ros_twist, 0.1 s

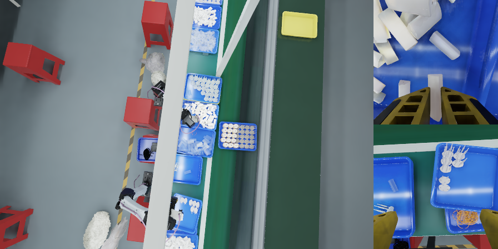R 277 -447 305, 49 -1 -87, -2 -100 0, 94. L 293 197 54, 21 5 -98, 6 -100 -4, 10. Camera 303 -4 1453, -1 11 -99, 99 12 0

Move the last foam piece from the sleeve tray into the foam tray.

right_twist: {linear: {x: 0.000, y: 0.000, z: 0.000}, angular: {x: 0.00, y: 0.00, z: 0.00}}
right_gripper: {position: 0.094}
left_twist: {linear: {x: -0.020, y: 0.020, z: -0.100}, angular: {x: 0.03, y: 0.07, z: 0.01}}
left_gripper: {position: 0.009}
